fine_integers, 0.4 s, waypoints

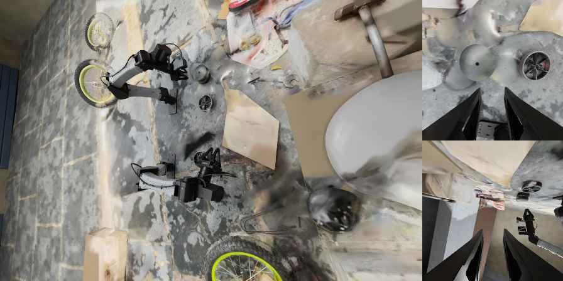R 461 -144 246, 19 91 -38, -97 11 -23, 35. L 224 328 157, 36 7 -93, 19 -98 0, 40. Camera 734 -173 842, -44 11 -89, 90 1 -44
46122,-14445,24607,-14606,14102,7214,3500,22393,32785,15680,-30383,-2903,-5816,4018

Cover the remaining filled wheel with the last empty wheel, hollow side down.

46124,-14442,24618,-14598,14083,7221,3586,25956,24959,10099,-29734,-6076,-5240,3968
